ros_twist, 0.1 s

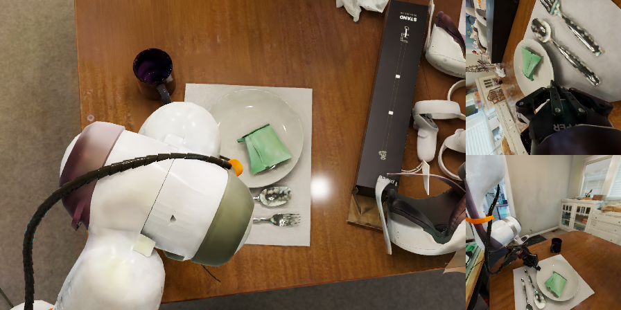R 418 -154 32, 50 -50 -71, -50 50 -71, 4. Camera 15 -216 1390, 31 1 -95, 4 -100 0

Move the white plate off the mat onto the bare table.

twist: {linear: {x: 0.000, y: 0.000, z: 0.000}, angular: {x: 0.00, y: 0.00, z: 0.00}}
gripper: {position: 0.000}
